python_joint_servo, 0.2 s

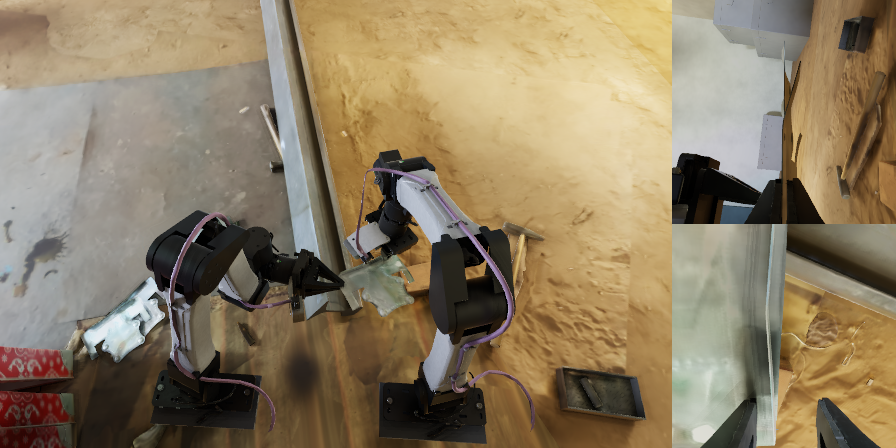R joints 16 102 79 -71 -8 -110, 292 -123 235, -9 11 -99, 81 58 0, 25. L joints -22 113 23 85 80 87, 205 -29 243, -21 -98 -1, -13 4 -99, 2. Camera -134 -44 1023, 53 3 -85, 5 -100 0
right.servo_j([0.282, 1.774, 1.387, -1.236, -0.133, -1.912])
right.gripper.move(0.025)
left.servo_j([-0.378, 1.974, 0.407, 1.491, 1.405, 1.515])
left.gripper.move(0.002)

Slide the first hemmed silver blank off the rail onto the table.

right.servo_j([0.277, 1.776, 1.400, -1.279, -0.124, -1.916])
right.gripper.move(0.026)
left.servo_j([-0.380, 2.005, 0.404, 1.527, 1.386, 1.474])
left.gripper.move(0.000)
